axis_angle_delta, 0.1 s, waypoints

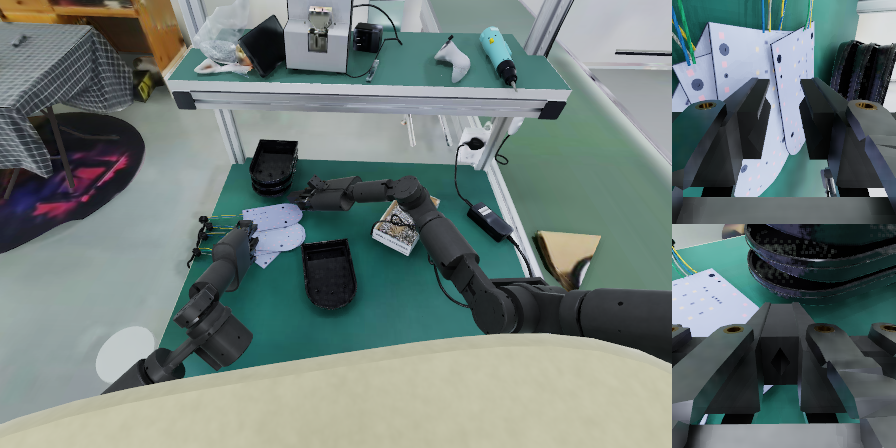R 726 15 41, 53 67 -51, 79 -62 0, 0. L 613 125 45, 81 -12 -57, 57 -7 82, 20. Base. Head -8 51. Camera 117 -8 668, 62 -9 -78, -15 -99 0

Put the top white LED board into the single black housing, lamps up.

right position: 0.1 0.4 0.0; rotation: -0.77 0.60 -0.20 1.8
left position: 0.0 0.0 -0.1; rotation: -0.52 0.73 0.45 0.3; gripper: 2.0
base: 0.0 0.0 0.0
head: 0.3 -0.2
